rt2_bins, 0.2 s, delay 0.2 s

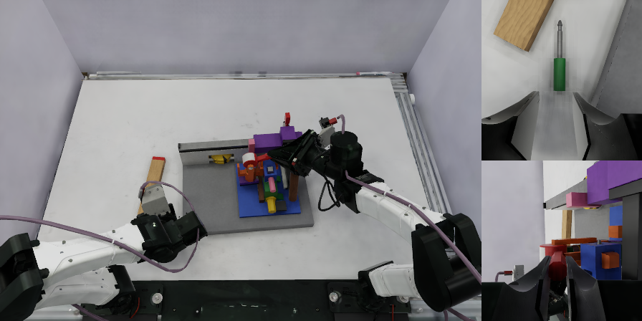R 318 -80 182, 64 71 -30, -1 -38 -92, 16. L 165 213 48, 65 27 -71, 37 -93 -1, 36. Camera -168 9 954, 52 0 -86, -1 -100 0

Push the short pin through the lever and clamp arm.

0 128 128 128 128 128 128 255 130 129 124 128 128 128 153
